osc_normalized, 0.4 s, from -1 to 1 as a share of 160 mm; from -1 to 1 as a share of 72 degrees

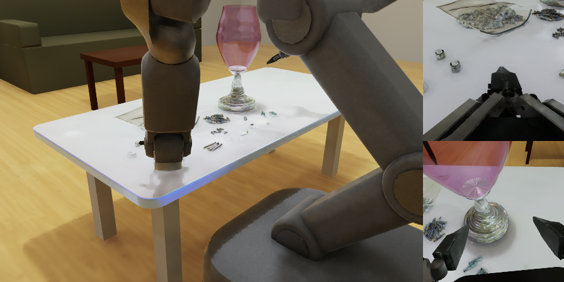R 309 -341 190, 80 19 -57, 25 -97 2, 88. L 271 194 26, 70 -59 -40, -64 -77 0, 0. Camera -487 802 452, 64 -66 -40, -72 -70 0

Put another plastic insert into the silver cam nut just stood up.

[0.000, 0.000, 0.000, 0.000, 0.000, 0.000, -1.00, -0.004, 0.003, 0.044, 0.000, 0.000, -0.004, 0.41]
